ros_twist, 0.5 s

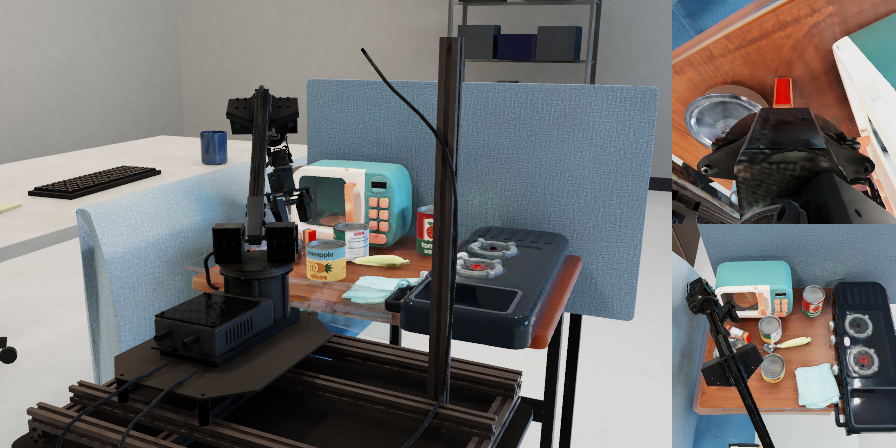R 385 180 63, -14 -33 -93, 92 -39 0, 40. Camera -730 -507 384, 85 46 -25, 47 -88 0

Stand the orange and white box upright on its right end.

twist: {linear: {x: -0.001, y: -0.001, z: -0.027}, angular: {x: 0.00, y: 0.02, z: 0.00}}
gripper: {position: 0.041}
